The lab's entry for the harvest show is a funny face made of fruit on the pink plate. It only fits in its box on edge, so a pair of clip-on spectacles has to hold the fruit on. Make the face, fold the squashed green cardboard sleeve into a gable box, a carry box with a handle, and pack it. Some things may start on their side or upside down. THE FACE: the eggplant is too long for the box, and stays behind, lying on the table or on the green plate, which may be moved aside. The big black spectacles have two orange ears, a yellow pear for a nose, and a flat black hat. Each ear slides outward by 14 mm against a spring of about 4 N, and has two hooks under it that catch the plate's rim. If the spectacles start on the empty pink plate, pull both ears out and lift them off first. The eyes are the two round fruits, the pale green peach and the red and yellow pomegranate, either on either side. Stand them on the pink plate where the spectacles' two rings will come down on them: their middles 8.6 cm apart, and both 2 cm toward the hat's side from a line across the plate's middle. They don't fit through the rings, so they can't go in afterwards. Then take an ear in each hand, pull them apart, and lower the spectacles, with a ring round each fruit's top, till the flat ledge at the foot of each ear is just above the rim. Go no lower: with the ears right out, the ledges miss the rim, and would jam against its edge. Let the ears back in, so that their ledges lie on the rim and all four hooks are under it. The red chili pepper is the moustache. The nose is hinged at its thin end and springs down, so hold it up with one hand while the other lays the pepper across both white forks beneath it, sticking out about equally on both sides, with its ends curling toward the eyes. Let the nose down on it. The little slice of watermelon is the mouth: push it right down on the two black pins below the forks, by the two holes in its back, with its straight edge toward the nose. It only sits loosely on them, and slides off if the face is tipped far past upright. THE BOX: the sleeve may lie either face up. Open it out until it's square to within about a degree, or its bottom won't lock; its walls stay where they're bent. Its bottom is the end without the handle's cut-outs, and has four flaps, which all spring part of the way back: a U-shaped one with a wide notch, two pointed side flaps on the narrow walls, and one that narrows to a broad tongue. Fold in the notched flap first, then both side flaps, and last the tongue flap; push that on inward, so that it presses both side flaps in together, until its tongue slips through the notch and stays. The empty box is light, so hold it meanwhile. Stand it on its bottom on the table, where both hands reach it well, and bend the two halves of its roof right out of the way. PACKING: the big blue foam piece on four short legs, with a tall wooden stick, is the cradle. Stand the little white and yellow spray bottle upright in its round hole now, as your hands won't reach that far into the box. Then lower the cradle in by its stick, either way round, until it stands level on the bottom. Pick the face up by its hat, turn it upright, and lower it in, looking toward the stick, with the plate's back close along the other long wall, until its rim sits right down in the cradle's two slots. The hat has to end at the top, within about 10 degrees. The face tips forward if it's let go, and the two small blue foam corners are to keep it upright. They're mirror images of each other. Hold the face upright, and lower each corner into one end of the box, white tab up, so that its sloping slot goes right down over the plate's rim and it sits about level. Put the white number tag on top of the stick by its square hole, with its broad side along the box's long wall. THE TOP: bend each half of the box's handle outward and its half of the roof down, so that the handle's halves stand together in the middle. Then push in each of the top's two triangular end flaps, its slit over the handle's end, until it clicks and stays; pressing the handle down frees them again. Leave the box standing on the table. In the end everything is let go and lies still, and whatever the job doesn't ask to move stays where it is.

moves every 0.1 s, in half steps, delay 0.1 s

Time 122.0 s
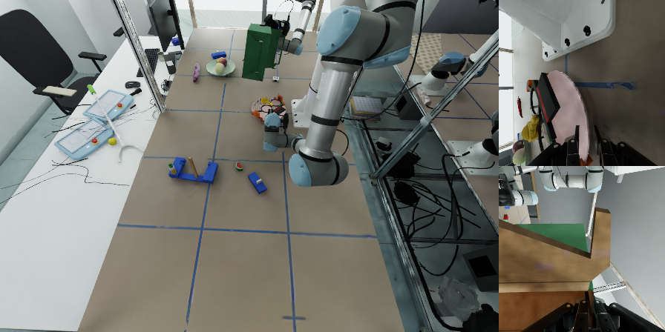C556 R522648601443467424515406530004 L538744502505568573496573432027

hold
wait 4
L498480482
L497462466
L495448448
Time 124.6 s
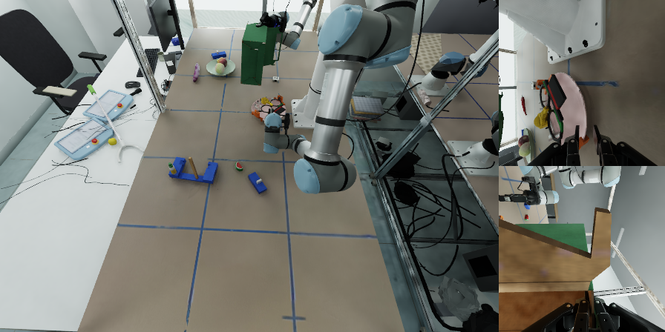C556 R516648597441487420505401513004 L538736493505569573496573432027

R457504478523504475497
R457504478521506473497
R457504480520506471497
R457506480518508471497
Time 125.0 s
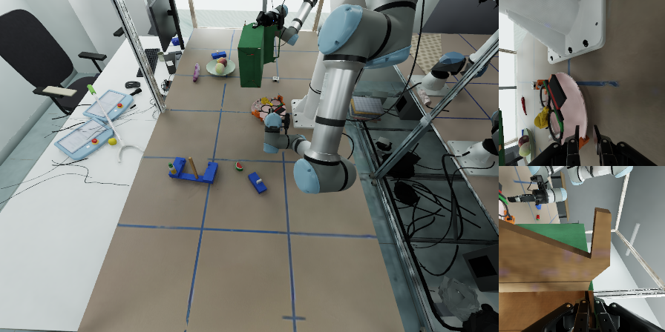C556 R511649594439500421495400503004 L538735493505569573496573432027

R457506480516508470497
R457506478514510468497
R459506477512510470497
R461508477512510468497
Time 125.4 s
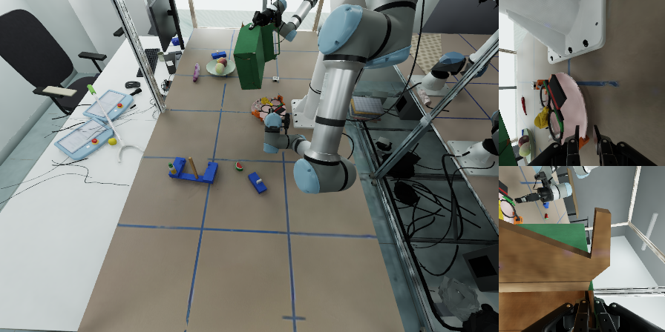C556 R505650591437516424481402496004 L538735493505569573496573432027

R461510477510510468497
R459510477510512466497
R463510481508512469497
R461510481508512469497
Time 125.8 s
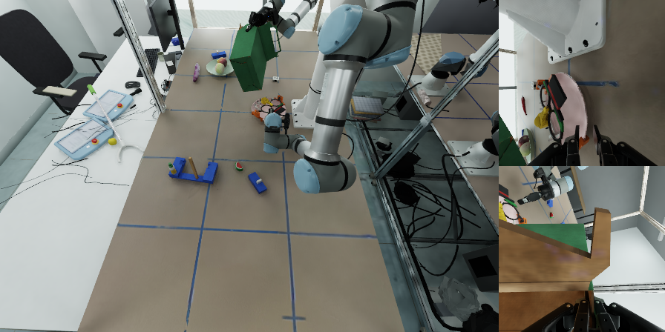C556 R501651589437526427469405493004 L538735493505569573496573432027

R461512481508514467497
R461512479508514467497
R465510481506514469497
R465512481506514469497
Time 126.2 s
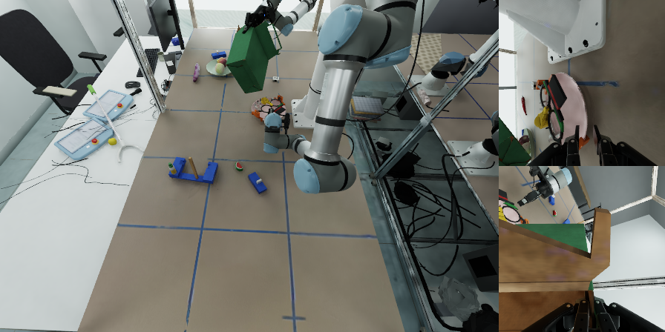C556 R496653587437537431456411492004 L538735493505568573496573432027

R465514481504516467497
R463514481504516467497
R468512484502514471497
R467514482504516469497
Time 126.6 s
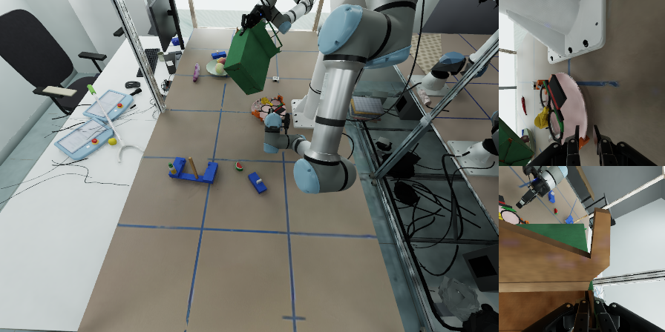C556 R492655584439547436444417493004 L538735493505568573496573432027

R467516482504518469497
R465518481503520465497
R472514484502516471497
R470514484502518469497
